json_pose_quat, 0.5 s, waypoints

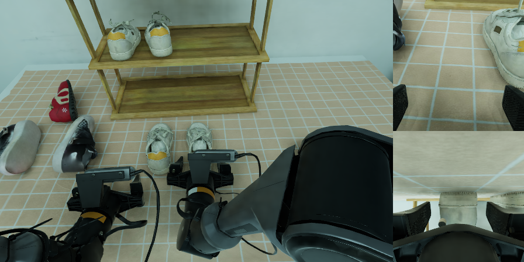R 334 -27 29, 92 -1 -40, 2 100 1, 85. L 274 163 43, 88 4 -47, 5 -100 1, 87. Camera 6 -25 496, 68 1 -73, -1 -100 -2
{"right": {"position": [0.334, -0.027, 0.029], "rotation": [0.547, 0.011, 0.837, -0.002], "gripper": 0.085}, "left": {"position": [0.274, 0.163, 0.043], "rotation": [0.007, -0.857, -0.024, -0.515], "gripper": 0.087}}

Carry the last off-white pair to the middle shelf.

{"right": {"position": [0.352, -0.028, 0.024], "rotation": [0.551, 0.006, 0.834, -0.005], "gripper": 0.030}, "left": {"position": [0.274, 0.172, 0.044], "rotation": [0.018, -0.854, -0.026, -0.519], "gripper": 0.088}}
